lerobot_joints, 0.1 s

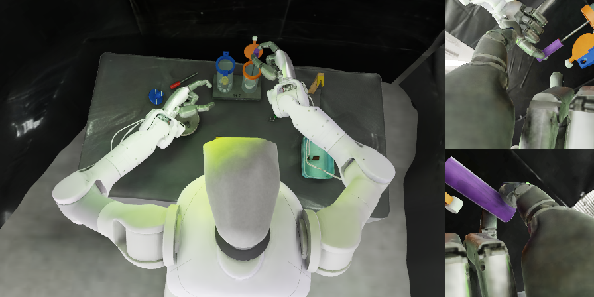R joints 62 -37 20 86 -63 -35 -15, 617 -49 276, 51 82 -27, -85 53 0, 16, tips -44 -82 196, -43 -106 196, -25 -78 96, -5 -81 91, 14 -87 81. L joints 40 -59 27 100 -58 -19 14, 476 100 216, 19 -96 -22, 98 20 -1, 58, tips -53 62 199, -53 131 199, -26 76 99, -5 79 94, 13 84 83. Camera -35 50 1285, 29 0 -96, 4 -100 1
{"right_j1.pos": 61.6, "right_j2.pos": -36.9, "right_j3.pos": 19.7, "right_j4.pos": 85.8, "right_j5.pos": -63.0, "right_j6.pos": -34.6, "right_j7.pos": -15.3, "right_grip.pos": 17, "right_thumb_x.pos": -43.8, "right_thumb_y.pos": -81.9, "right_thumb_z.pos": 196.2, "right_index_x.pos": -42.7, "right_index_y.pos": -105.7, "right_index_z.pos": 195.9, "right_middle_x.pos": -24.8, "right_middle_y.pos": -77.8, "right_middle_z.pos": 96.4, "right_ring_x.pos": -4.7, "right_ring_y.pos": -80.5, "right_ring_z.pos": 90.6, "right_little_x.pos": 13.6, "right_little_y.pos": -87.0, "right_little_z.pos": 81.5, "left_j1.pos": 40.3, "left_j2.pos": -58.6, "left_j3.pos": 27.4, "left_j4.pos": 99.6, "left_j5.pos": -58.0, "left_j6.pos": -18.9, "left_j7.pos": 13.7, "left_grip.pos": 61, "left_thumb_x.pos": -53.1, "left_thumb_y.pos": 62.1, "left_thumb_z.pos": 198.6, "left_index_x.pos": -52.5, "left_index_y.pos": 130.6, "left_index_z.pos": 199.0, "left_middle_x.pos": -26.3, "left_middle_y.pos": 76.4, "left_middle_z.pos": 98.7, "left_ring_x.pos": -5.2, "left_ring_y.pos": 79.0, "left_ring_z.pos": 93.8, "left_little_x.pos": 13.3, "left_little_y.pos": 84.5, "left_little_z.pos": 83.3}

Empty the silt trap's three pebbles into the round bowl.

{"right_j1.pos": 60.2, "right_j2.pos": -35.9, "right_j3.pos": 19.4, "right_j4.pos": 83.9, "right_j5.pos": -63.1, "right_j6.pos": -35.1, "right_j7.pos": -13.2, "right_grip.pos": 0, "right_thumb_x.pos": -44.0, "right_thumb_y.pos": -81.5, "right_thumb_z.pos": 196.3, "right_index_x.pos": -42.7, "right_index_y.pos": -105.9, "right_index_z.pos": 196.0, "right_middle_x.pos": -24.8, "right_middle_y.pos": -77.8, "right_middle_z.pos": 96.4, "right_ring_x.pos": -4.7, "right_ring_y.pos": -80.5, "right_ring_z.pos": 90.6, "right_little_x.pos": 13.6, "right_little_y.pos": -87.0, "right_little_z.pos": 81.5, "left_j1.pos": 40.3, "left_j2.pos": -58.6, "left_j3.pos": 27.4, "left_j4.pos": 99.6, "left_j5.pos": -58.0, "left_j6.pos": -18.9, "left_j7.pos": 13.7, "left_grip.pos": 64, "left_thumb_x.pos": -52.8, "left_thumb_y.pos": 62.8, "left_thumb_z.pos": 198.5, "left_index_x.pos": -52.5, "left_index_y.pos": 130.6, "left_index_z.pos": 199.0, "left_middle_x.pos": -26.3, "left_middle_y.pos": 76.4, "left_middle_z.pos": 98.6, "left_ring_x.pos": -5.3, "left_ring_y.pos": 79.0, "left_ring_z.pos": 93.8, "left_little_x.pos": 13.3, "left_little_y.pos": 84.5, "left_little_z.pos": 83.3}
